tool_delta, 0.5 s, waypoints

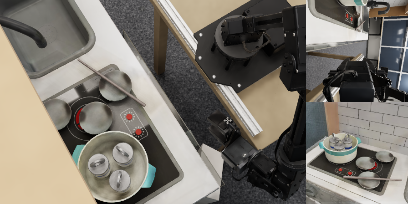R 117 639 165, -61 30 73, -19 -95 24, 30. Camera 704, 0 95 31, 100 0 0

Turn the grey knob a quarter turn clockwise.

R503391531432519487497
